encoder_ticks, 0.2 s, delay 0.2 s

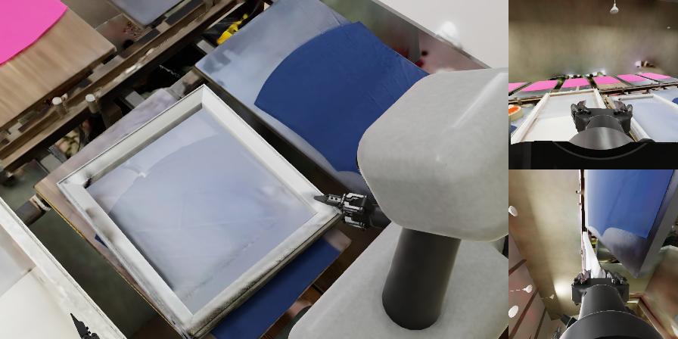R joints -51 7 -66 115 158 28 -63, 306 -252 15, 90 37 -21, -20 -7 -98, 38. L joints 99 -57 -73 -134 -42 35 19, 416 339 235, 93 -24 -27, -24 -97 0, 89. Camera -41 323 1266, 35 -37 -86, -72 -69 0
1470,2124,1297,3354,3851,2369,1333,38,3170,1399,1221,520,1568,2445,2267,89

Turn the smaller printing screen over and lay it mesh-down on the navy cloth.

1471,2121,1297,3355,3846,2369,1336,62,3170,1399,1221,520,1568,2445,2267,89
